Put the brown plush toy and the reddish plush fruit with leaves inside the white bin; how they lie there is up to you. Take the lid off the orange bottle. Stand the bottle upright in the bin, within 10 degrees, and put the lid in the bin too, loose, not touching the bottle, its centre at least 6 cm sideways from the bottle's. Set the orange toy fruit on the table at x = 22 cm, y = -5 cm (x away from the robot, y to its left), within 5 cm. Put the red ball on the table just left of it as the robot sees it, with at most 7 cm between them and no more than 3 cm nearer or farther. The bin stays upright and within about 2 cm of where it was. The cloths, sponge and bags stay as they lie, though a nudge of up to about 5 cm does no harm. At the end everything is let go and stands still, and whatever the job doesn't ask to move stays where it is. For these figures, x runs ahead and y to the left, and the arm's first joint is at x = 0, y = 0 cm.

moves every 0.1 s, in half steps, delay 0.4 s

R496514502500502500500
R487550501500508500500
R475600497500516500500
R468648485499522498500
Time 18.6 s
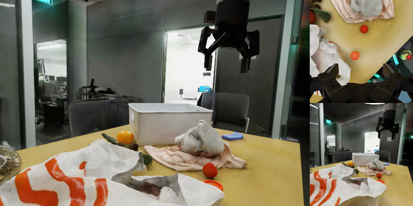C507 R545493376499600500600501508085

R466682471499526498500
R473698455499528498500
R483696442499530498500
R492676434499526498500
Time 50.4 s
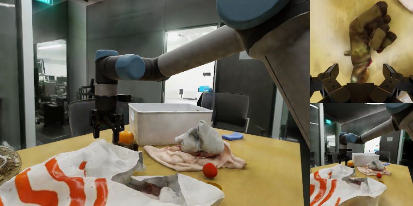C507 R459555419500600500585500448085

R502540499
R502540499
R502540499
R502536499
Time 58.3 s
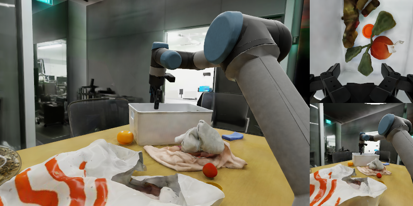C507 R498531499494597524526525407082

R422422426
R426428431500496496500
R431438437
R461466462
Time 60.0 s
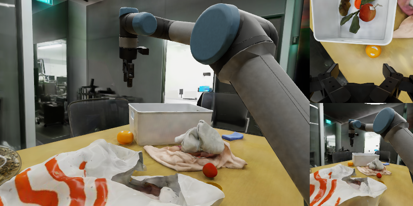C507 R469511473500597523535522409084

R500550489498490490500
hold
hold
hold
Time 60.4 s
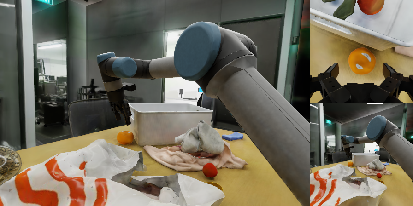C507 R467552469525594522563501422084

hold
R500508504
R500520506
R504530509
R507534508
R510534509
R510536509
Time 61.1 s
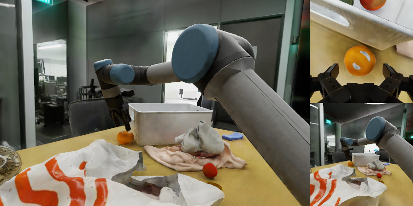C507 R467556469526594522565500424084

R511536511
R513538510
R509528507
R506520504
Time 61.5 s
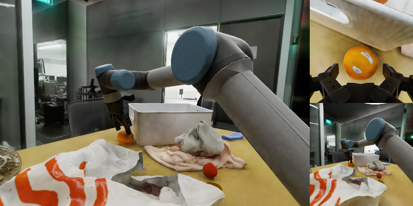C507 R468560470526594522565500424084

R504514505
R504512505498500501460
R505508502498500501460
R503504501498500501460
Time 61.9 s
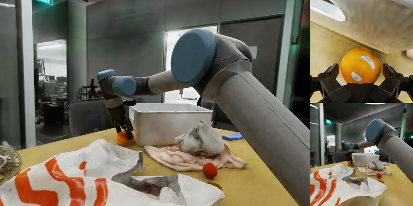C507 R469566471526594522565500424084

R502502499500500500460
R503502501500500500460
R503502501500500500460
R498488496497500499460
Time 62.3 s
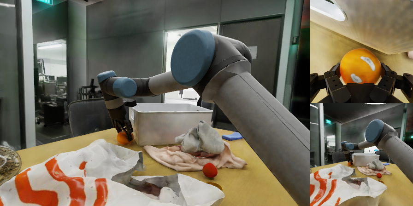C507 R470567471526594522565500424071

R493476492
R491446478
R488428466500502500490
R499406444501504502490
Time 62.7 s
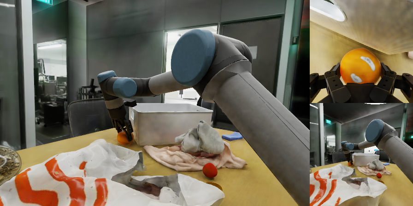C507 R470567471526594522565500424069

R506400431
R518400417501504502490
R520404412
R527410407500504500490
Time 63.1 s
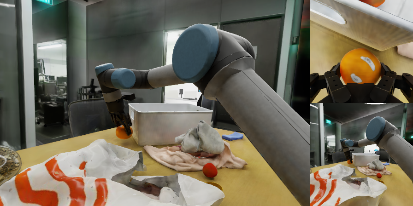C507 R469560468527594521565499424069

R531414405
R532418405500504500490
R534420404501504502490
R536420403
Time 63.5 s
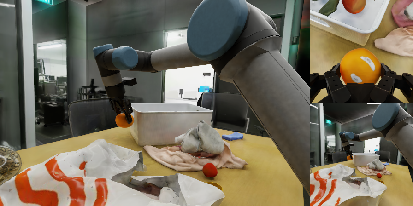C507 R472541453527594521563500422069

R540422402501504502490
R536430408
R534438413498504501490
R519462447
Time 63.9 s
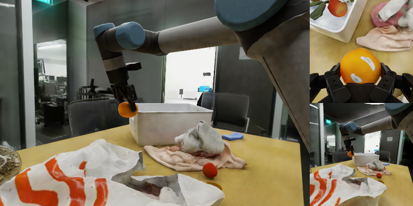C507 R477529438528594521561499421069

R509482475
R498498496
R498498496
hold
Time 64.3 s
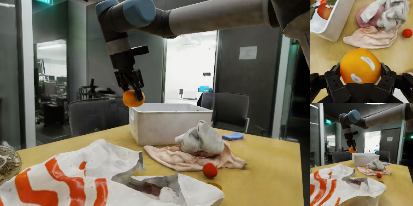C507 R484515421528594520560500420069

hold
hold
hold
R506500498
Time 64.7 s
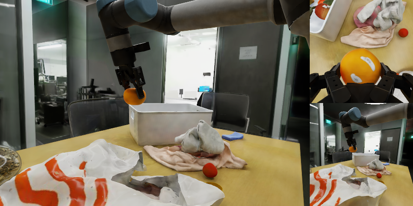C507 R484514419528594520559499419069

R523500497500502500490
R547500494500504500490
R576502491500506500490
R600506485500506500490
R620512477500508500490
R635520466502508499490
R648530455503510501490
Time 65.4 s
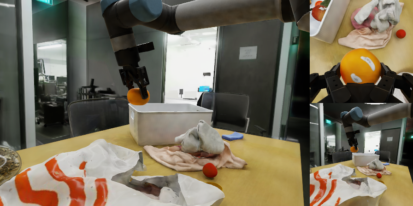C507 R489514418528594519558499419069

R654542444502510499490
R657552434500510500490
R655566424500510500490
R651578415500510500490
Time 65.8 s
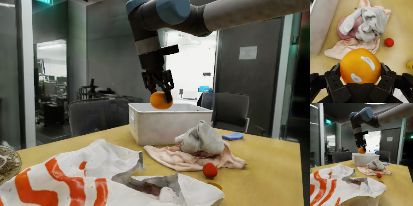C507 R511517413529594518554499416069

R642588408502512499490
R627594405500512500490
R616598407502510499490
R602600411499508498490
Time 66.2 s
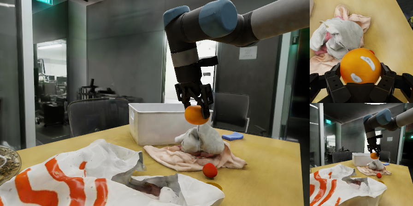C507 R535525402529594516549500413069

R585596418501508497490
R570588428499508498490
R556574441502506499490
R541558457
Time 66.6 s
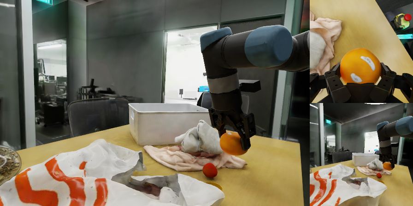C507 R561544383530594514543500410069

R524536475502502499490
R511516491
R506504498
R504500500
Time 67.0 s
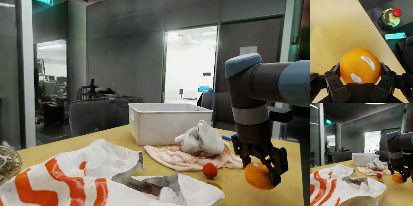C507 R572559370531594513539500408069

R504500500
R504500500
hold
hold
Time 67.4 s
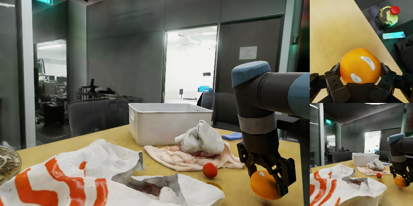C507 R574562368531594513538500408069

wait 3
R501514502
R503524501497502499490
R503534501
R502522499
R500516500
R500508500
R499506503500500500516
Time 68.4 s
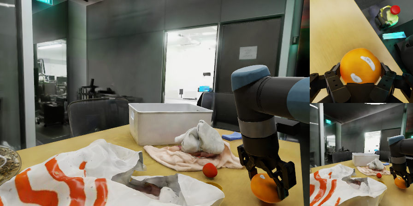C507 R575565368532594513538500407069

R499502503500500500516
R500502500500500500515
R499500498500500500510
R495486498
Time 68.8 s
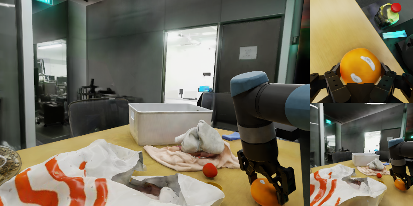C507 R575568368532594512537499407069

R488470496
R478452500497490503500
R474444504495478509500
R464436519490466513500
